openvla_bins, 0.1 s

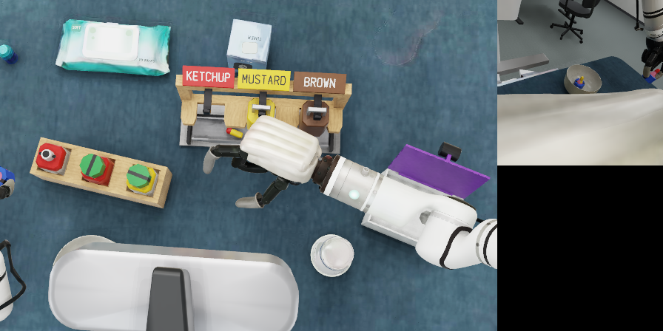R -31 30 891, -75 61 26, -66 -72 -21, 59, tips -21 88 129, -33 141 146, -32 81 87, -42 81 67, -56 83 55. L -401 22 989, 50 -26 83, -83 -40 38, 34, tips -3 93 122, 13 128 146, 18 80 84, 35 78 77, 50 82 63. Camera 1124, 0 -18 -98

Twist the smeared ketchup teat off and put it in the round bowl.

128 128 128 128 128 128 159 128 128 128 128 128 128 128 128 128 128 128 128 128 128 128 134 134 124 117 129 121 0 128 128 128 128 128 128 128 128 128 128 128 128 128 128 128
